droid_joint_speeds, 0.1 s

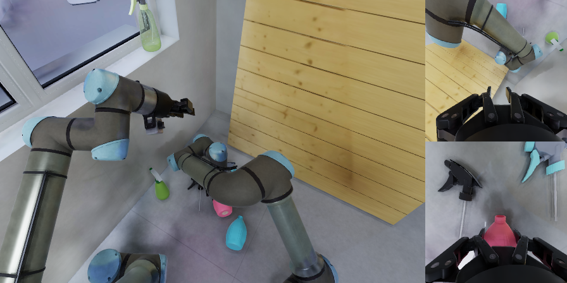R joints -43 -135 -75 -251 -95 22, 420 -25 36, -18 -9 -98, 42 -91 0, 73. L joints -82 -63 -95 -75 61 -7, 423 100 575, 59 -40 -70, 5 89 -46, 41. Camera -114 -92 1083, 64 12 -76, 18 -98 0

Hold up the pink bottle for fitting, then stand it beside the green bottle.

[-0.03, 0.05, -0.03, 0.03, -0.02, -0.02, 0.62, 0.00, 0.00, 0.00, 0.00, 0.00, 0.00, 0.53]
